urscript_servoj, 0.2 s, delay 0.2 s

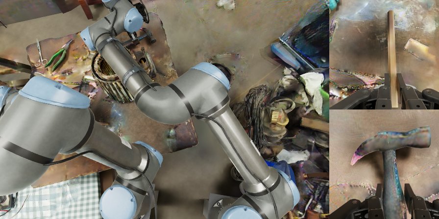R joints -44 -154 -32 -86 82 102, 722 308 41, 6 -12 -99, -84 -54 1, 33. L joints -18 -109 -115 -79 78 162, 291 480 27, 3 -56 -83, -100 -5 0, 11. Camera 79 -2 978, 31 12 -94, 15 -99 -7
servoj([-0.7747, -2.6895, -0.5585, -1.5024, 1.4391, 1.7843]) # right
rq_move(160) # right
servoj([-0.3170, -1.8957, -2.0033, -1.3826, 1.3648, 2.8227]) # left
rq_move(222) # left

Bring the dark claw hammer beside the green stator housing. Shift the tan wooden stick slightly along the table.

servoj([-0.7729, -2.6985, -0.5936, -1.4602, 1.4329, 1.7871]) # right
rq_move(255) # right
servoj([-0.3145, -1.9041, -2.0075, -1.3700, 1.3663, 2.8244]) # left
rq_move(255) # left
